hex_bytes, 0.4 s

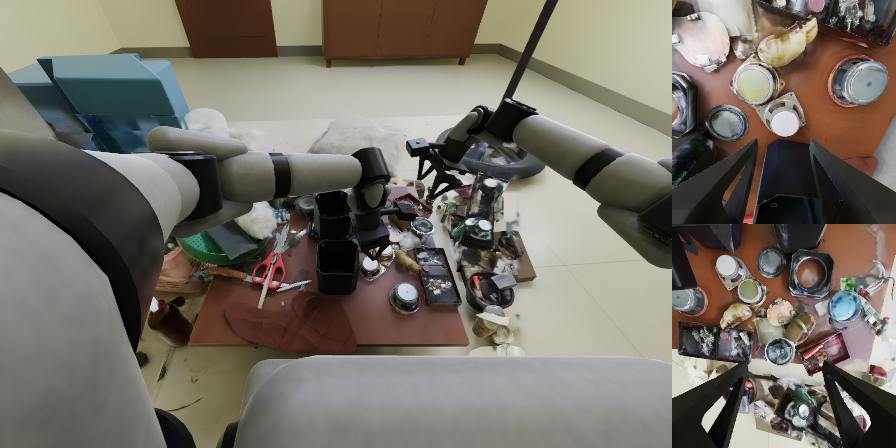R 238 402 531, -32 95 -3, -13 -1 99, 77. L 90 495 398, 17 99 -4, 23 -8 -97, 53. Base. Camera 578, 0 72 70, 100 -1 0

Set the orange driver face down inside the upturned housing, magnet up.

7BA7F485B86271E7DC23483083989185B6BF804660800800800
